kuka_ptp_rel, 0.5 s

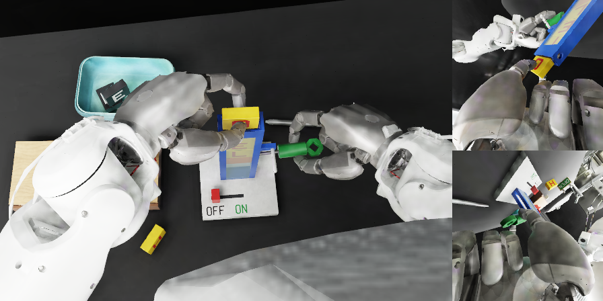R joints 85 -51 -31 98 -74 -32 -10, 415 -96 111, 5 61 -79, -100 8 0, 15, tips -42 -84 194, -42 -109 196, -24 -79 96, -4 -83 91, 16 -88 80. L joints 35 -36 53 112 -97 21 -21, 421 -4 282, -2 -73 -68, 100 -3 0, 13, tips -40 83 193, -41 105 194, -25 76 99, -5 79 94, 14 82 84. Camera 191 54 871, 31 -5 -95, -17 -99 0

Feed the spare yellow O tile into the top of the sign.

R: GRIP(9.6)
L: PTP_REL {A1 -0.32, A2 0.06, A3 -0.49, A4 -0.77, A5 -0.75, A6 -0.69, A7 0.91}
L: GRIP(8.2)
